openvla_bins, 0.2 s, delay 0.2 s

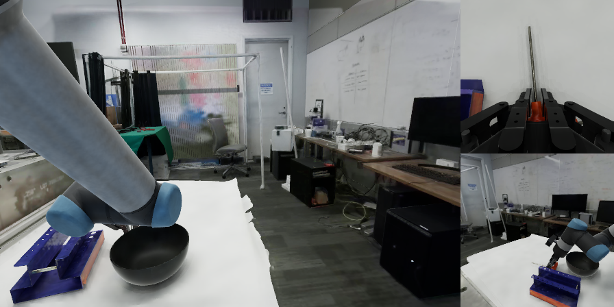R -287 221 659, -11 78 62, 95 -10 29, 13. Camera 367, -4 -98 -21

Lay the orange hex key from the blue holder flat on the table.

128 128 128 128 128 128 107
